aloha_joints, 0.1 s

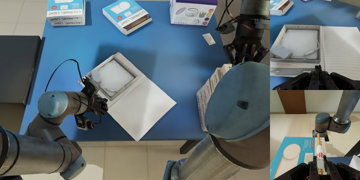R joints 68 -81 86 -53 -102 -15, 364 -366 294, -67 5 -74, 4 100 2, 20. L joints 42 -77 153 -202 -88 -182, 388 85 39, 41 -40 -82, -70 -71 0, 2. Camera 1 -1 854, 48 -5 -88, -2 -100 4
[0.732, -1.338, 2.678, -3.530, -1.537, -3.181, 0.02, 1.194, -1.409, 1.493, -0.924, -1.779, -0.253, 0.23]

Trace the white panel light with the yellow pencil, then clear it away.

[0.742, -1.370, 2.711, -3.532, -1.543, -3.173, 0.00, 1.239, -1.412, 1.470, -0.911, -1.749, -0.267, 0.00]
